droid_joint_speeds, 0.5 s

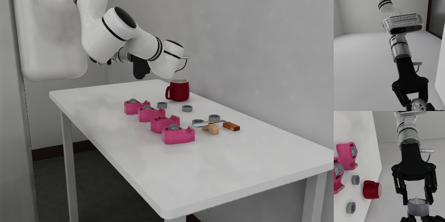R joints 13 89 55 84 -28 35 -203, 378 -35 241, 46 87 -17, 8 15 99, 17. L joints -29 -89 -22 -67 152 55 68, 352 -11 241, 39 -92 4, -2 -5 -100, 34. Camera -184 -1149 440, 42 86 -29, 90 -44 0

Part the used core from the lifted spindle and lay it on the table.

[-0.01, 0.00, -0.01, 0.02, 0.00, -0.02, 0.00, 1.00, 0.00, 0.00, 0.00, 0.00, 0.00, 0.00, 0.00, 1.00]
